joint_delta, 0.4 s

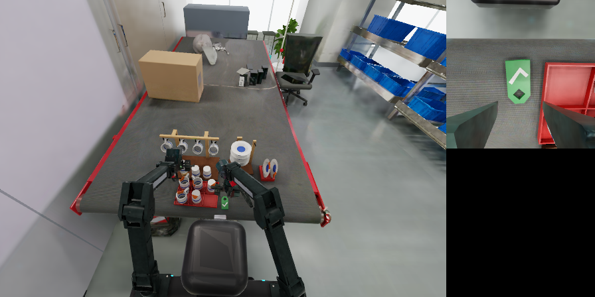R joints 30 135 114 -63 -2 29, 403 -6 68, 2 7 -100, -3 100 7, 55. L joints -4 117 82 -11 0 -3, 542 249 135, 68 -3 -73, -2 100 -7, 46. Camera -72 11 930, 69 1 -72, 6 -100 3

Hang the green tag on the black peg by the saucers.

R509535515486532495499 L501557540519479525481
